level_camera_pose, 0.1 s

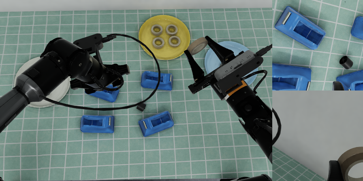R 164 565 319, -50 1 86, 82 -31 48, 50. L -53 670 274, 25 95 17, 94 -28 19, 43. Camera 858, 3 93 36, 100 -3 0
R541641330450501586582469548050 L487667319525595517594472519043

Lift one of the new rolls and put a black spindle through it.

R541641330450502587582469548044 L489672318526596508589473537044
